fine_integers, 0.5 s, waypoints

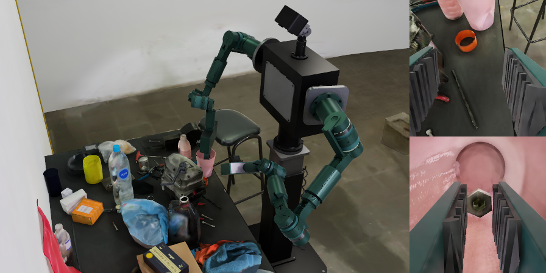R 277 -180 109, 5 -4 -100, -57 -82 0, 15. L 263 60 205, 11 -77 -63, -98 2 -20, 40. Camera 866 1413 1391, -28 -78 -56, -94 34 0
27727,-18038,10910,29772,-9284,891,1542,26338,5954,20477,16474,-18462,9867,3951

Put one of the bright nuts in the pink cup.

27653,-18068,7043,29712,-9219,837,1244,26351,5954,20475,16475,-18463,9871,3970
